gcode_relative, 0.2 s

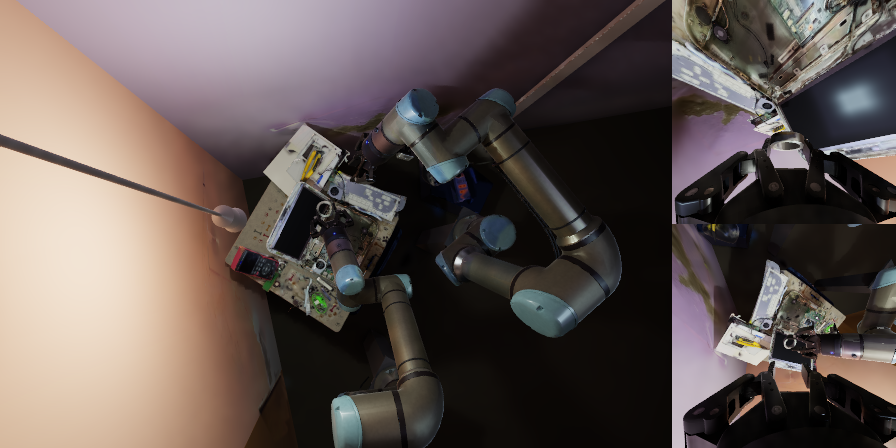R 478 -228 383, 23 39 -89, -48 84 24, 45. L 512 -117 173, 56 -52 -64, 68 74 0, 55. Camera 413 -6 1375, 4 -7 -100, -88 -48 0

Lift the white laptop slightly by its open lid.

T1 G91 G1 X32.2 Y40.4 Z-15.9 A4.0 B2.6 C9.2 S45.3
T2 G91 G1 X-17.0 Y44.8 Z-11.4 A0.2 B0.2 C-10.4 S15.6
